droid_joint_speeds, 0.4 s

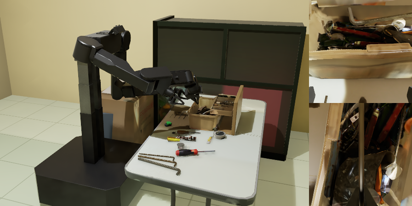R joints -68 1 74 -51 -30 50 43, 545 104 146, 22 40 -89, 93 21 31, 5. L joints -5 -5 1 105 5 0 -32, 437 230 98, 92 -1 -38, -1 -100 0, 99. Camera 936 -1734 818, -32 88 -34, 94 34 0

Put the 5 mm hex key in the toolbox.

[-0.04, -0.07, 0.03, 0.11, 0.06, 0.03, -0.10, 1.00, 0.00, 0.00, 0.00, 0.00, 0.00, 0.00, 0.00, 0.01]
